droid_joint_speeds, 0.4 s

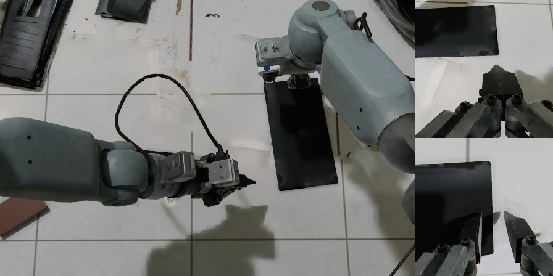R joints -15 81 -37 33 -30 -13 -54, 571 -126 19, 13 1 -99, 98 17 13, 25. L joints 4 -61 101 -78 -56 -15 0, 336 -51 72, 13 -75 -65, -99 -17 0, 0. Camera 102 18 1187, 27 2 -96, 6 -100 0

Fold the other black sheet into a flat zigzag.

[0.01, 0.03, 0.00, -0.07, 0.00, 0.03, 0.02, 0.75, 0.00, 0.00, 0.00, 0.00, 0.00, 0.00, 0.00, 1.00]
